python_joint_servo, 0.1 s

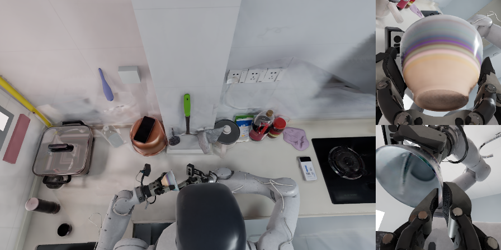R joints -16 -54 -21 -92 102 -15 52, 287 83 224, -17 96 20, -60 6 -80, 5. L joints 105 -53 -92 -121 -10 -31 -46, 310 112 266, 35 -94 2, -61 -21 76, 98. Camera 76 33 1307, 46 -1 -89, -4 -100 -1
right.servo_j([-0.273, -0.950, -0.364, -1.602, 1.773, -0.253, 0.899])
right.gripper.move(0.005)
left.servo_j([1.831, -0.920, -1.608, -2.113, -0.176, -0.541, -0.799])
left.gripper.move(0.098)

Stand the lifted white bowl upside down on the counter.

right.gripper.move(0.000)
left.servo_j([1.831, -0.928, -1.612, -2.113, -0.175, -0.540, -0.807])
left.gripper.move(0.057)
